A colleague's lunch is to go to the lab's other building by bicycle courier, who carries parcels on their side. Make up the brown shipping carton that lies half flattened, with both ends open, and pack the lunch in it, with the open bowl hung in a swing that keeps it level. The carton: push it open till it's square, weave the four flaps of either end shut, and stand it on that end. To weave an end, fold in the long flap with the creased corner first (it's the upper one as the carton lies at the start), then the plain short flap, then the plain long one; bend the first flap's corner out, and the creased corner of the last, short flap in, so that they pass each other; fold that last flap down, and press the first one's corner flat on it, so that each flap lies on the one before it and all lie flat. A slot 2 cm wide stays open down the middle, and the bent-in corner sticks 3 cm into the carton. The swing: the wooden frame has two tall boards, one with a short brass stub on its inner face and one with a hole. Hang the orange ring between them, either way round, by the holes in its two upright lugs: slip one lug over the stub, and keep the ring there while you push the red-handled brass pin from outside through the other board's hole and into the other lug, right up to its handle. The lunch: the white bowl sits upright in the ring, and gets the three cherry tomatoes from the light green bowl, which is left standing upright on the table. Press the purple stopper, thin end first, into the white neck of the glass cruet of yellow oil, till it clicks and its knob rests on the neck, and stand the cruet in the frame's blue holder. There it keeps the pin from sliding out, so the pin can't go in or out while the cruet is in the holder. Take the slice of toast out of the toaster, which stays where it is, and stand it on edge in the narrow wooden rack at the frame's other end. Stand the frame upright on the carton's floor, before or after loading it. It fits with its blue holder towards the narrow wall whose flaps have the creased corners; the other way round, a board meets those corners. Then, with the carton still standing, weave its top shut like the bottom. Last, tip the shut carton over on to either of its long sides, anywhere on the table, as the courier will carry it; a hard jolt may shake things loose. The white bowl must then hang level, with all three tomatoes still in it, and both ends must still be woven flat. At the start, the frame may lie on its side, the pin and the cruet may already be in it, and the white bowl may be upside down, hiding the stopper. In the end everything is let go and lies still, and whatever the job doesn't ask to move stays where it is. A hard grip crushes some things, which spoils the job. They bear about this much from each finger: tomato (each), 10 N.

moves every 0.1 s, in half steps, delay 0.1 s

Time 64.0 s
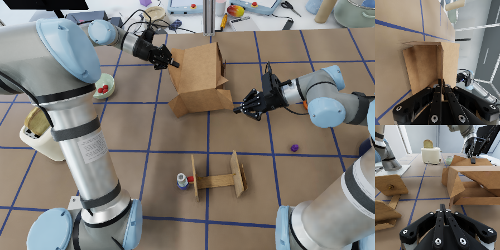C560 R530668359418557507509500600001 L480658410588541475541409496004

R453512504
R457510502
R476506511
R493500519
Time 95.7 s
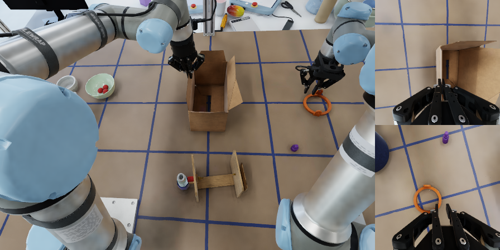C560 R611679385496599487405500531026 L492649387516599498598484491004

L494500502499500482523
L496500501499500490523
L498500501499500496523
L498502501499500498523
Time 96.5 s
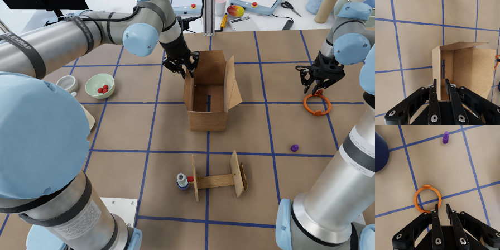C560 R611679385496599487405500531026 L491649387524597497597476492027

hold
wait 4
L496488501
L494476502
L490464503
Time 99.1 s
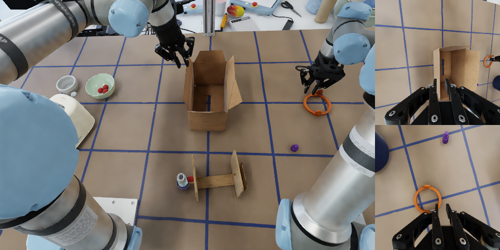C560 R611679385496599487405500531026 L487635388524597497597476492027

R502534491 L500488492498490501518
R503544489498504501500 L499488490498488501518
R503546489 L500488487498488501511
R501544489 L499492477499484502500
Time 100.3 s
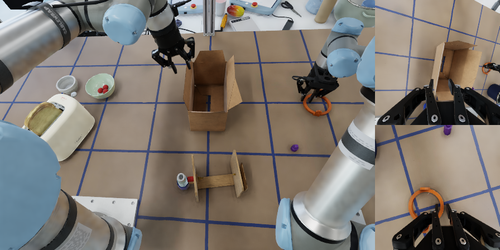C560 R611690383496599487406500533026 L487632378522597500597478513045

R499506498 L498502452499478502500
R499506498 L498502451499476502500
R499504498 L498502457499480502500
R499504498 L499502456497480503500
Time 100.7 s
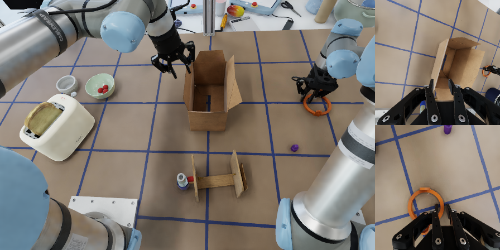C560 R611691383495599487406500533026 L487631373521598501595479522045

L499504456497478503500
L499504454497478503500
R500502500 L498504451497476503500
L498502451497476505500
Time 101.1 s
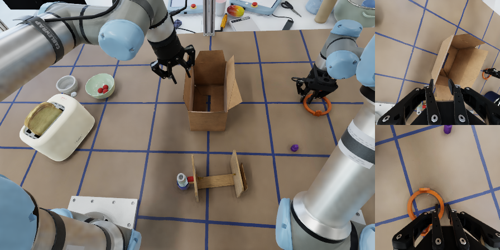C560 R611692383495599486406500533026 L487631368520598502593480531045

L498502457499480502500
L498502457499480502500
L499502456499478502500
L498504452497478503500
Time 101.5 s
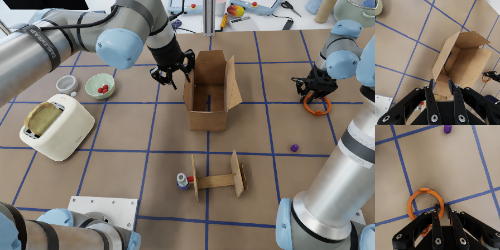C560 R611692383495599486406500533026 L486631363519598503590481539045

L498504451497476503500
L498504451497476505500
L498502457497480503500
L498502457497480503500
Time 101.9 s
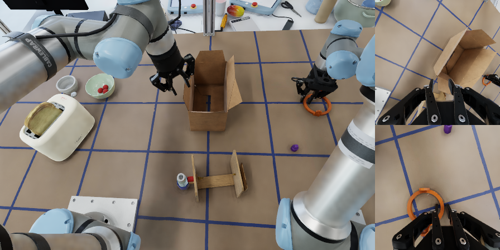C560 R611692383495599486406500533026 L486631357518598503586483548045

L499502456497478503500
L498504452497478503500
L498504451497476503500
L497504449497476505500
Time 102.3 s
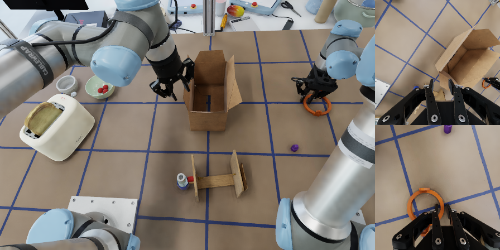C560 R611692383495599486406500533026 L486631352516599504582484556045

L498504457497480503500
L498504457497478503500
L497504455497478503500
L498504452497478503500
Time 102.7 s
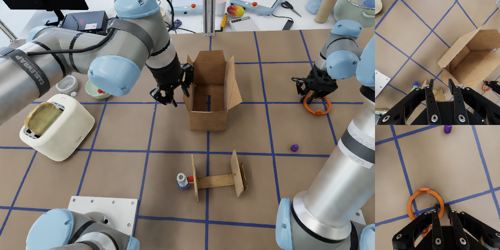C560 R611692383495599486406500533026 L486631347515599504576486563045

L498504451497476505500
L497504449497476505500
L498504457497480503500
L498506457497480503500
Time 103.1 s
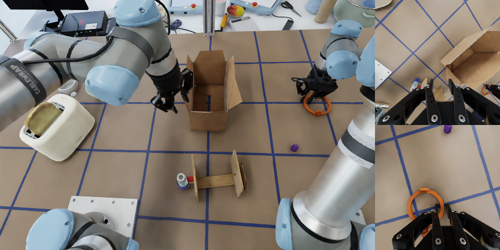C560 R611692383495599486406500533026 L486632341513599504570488571045

L498508457497478503500
L496510453497476503500
L498512451497476503500
L498514451497476503500
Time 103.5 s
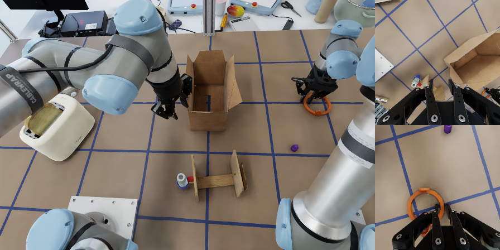C560 R611692383495599486406500533026 L485632336512599504563489577045

L498512459499480502500
L498514459499480502500
L496516459499480504500
L498518459497478505500
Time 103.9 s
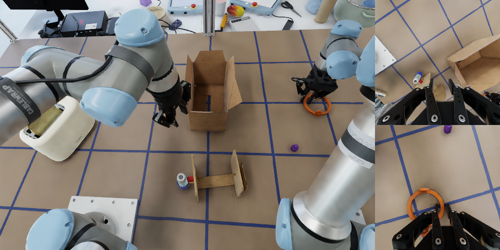C560 R611692383495599486406500533026 L485633331511599504556491582045

L498522457497476505500
L497522455497476503500
L497520461497480503500
L497520461499480502500
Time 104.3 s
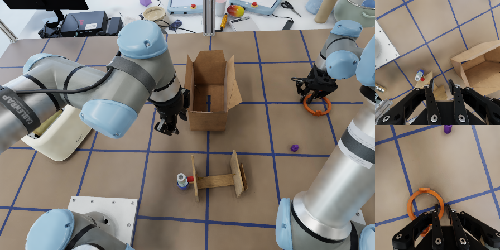C560 R611692383495599486406500533026 L485636326509600504548492587045

L499522461499478502500
L498522459497478503500
L498524457497476503500
L498524457497476503500
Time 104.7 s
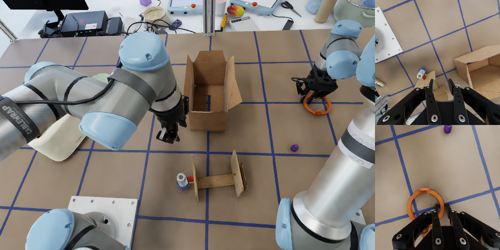C560 R611692383495599486406500533026 L485638321507600504540494591045

L497522463497480503500
L497522461499478502500
L497522461499478502500
L498524459497478503500
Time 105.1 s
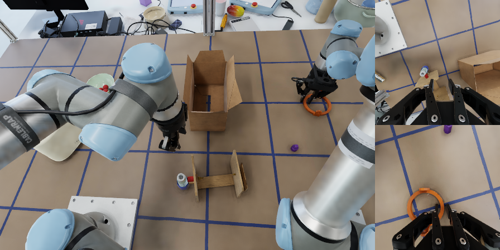C560 R611692383495599486406500533026 L485640316506600503531495595045

L498524457497476505500
L497526455497476505500
L497522461497480503500
L497522461499480502500
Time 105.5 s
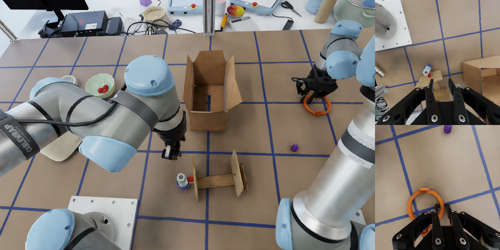C560 R611692383495599486406500533026 L484643311504600503522497598045

L499522461499478502500
L498524459499478502500
L498526457497476503500
L498526457497476503500
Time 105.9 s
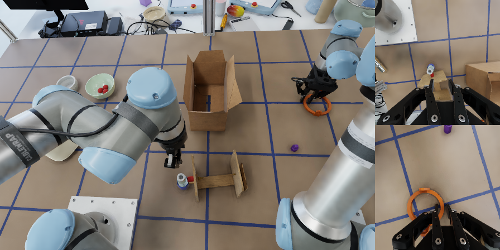C560 R611692383495599486406500533026 L484645307503600502513497599045

L497522463497480503500
L497524463497478503500
L498528465497478505500
L497532463497476505500
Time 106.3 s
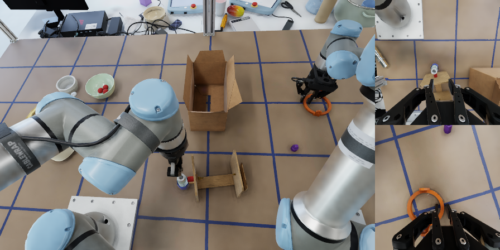C560 R611692383495599486406500533026 L484648302502600501504499600045

L497534463497474505500
L498534465497474505500
L498526473499480502500
R500500500500502500475 L497518482499486502500
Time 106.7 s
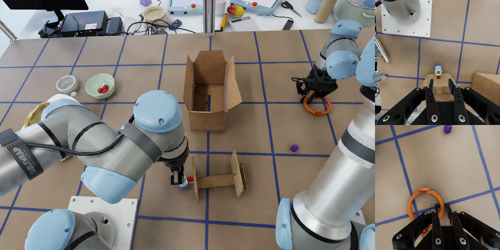C560 R611692383495599486406500533026 L484651298501600500493500600045

R500500500500502500475 L497512490500492500500
R500500500500502500475 L498508494
L499504496
R500500500500500500488 L499504498
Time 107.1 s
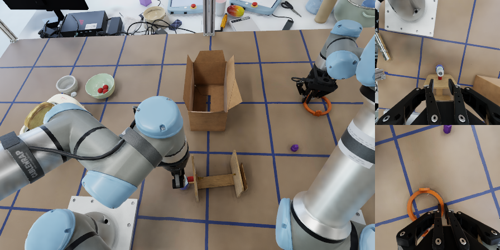C560 R611692383495599486406500534010 L484653297500600500490500599045

R500500500500500500490
R500500500500500500490
R500500500500500500490
hold
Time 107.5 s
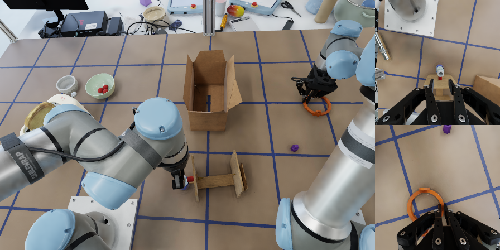C560 R611692383495599486406500534010 L484653297500600500490500599045

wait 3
R500496500
R500492500
R500484500
R500476500
R501472502
R501470502
R501472502
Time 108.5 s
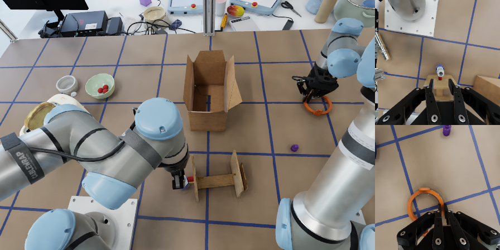C560 R611689383495599486406500534010 L484653297500600500490500599045

R501474502
R501476502
R501478502
R500480500
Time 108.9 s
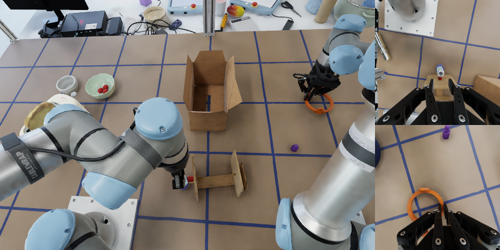C560 R611687383495599486406500534010 L484653297500600500490500599045

R500482500
R500482500
R501484502
R501484502
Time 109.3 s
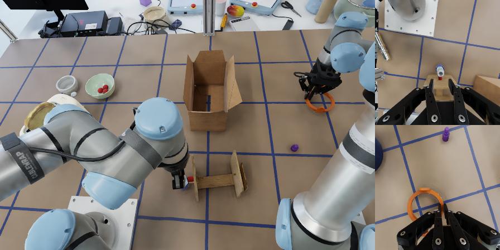C560 R611685382495599486406500534010 L484653297500600500490500599045

R501486502
R501486502
R501488502
R500488500
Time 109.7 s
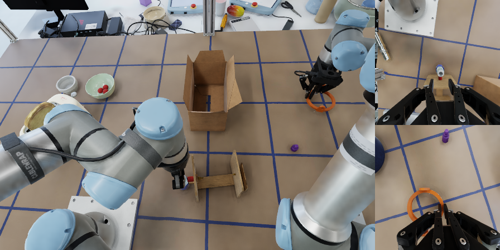C560 R611683383495599486406500534010 L484653297500600500490500599045

R500488500
R500488500
R501488502
R501488502
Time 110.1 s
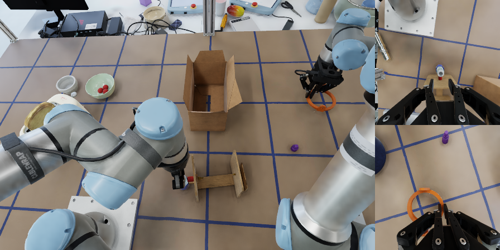C560 R611682382495599486406500534010 L484653297500600500490500599045

R501488502
R501488502
R501490502
R500492500
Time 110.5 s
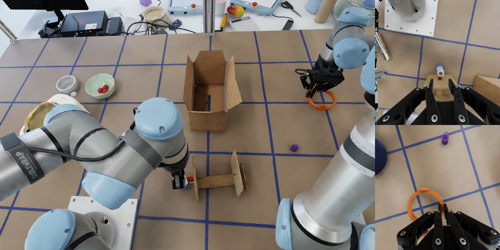C560 R611681383495599486406500534010 L484653297501600500490500599045

R500494500
R500494500
R500496500
hold
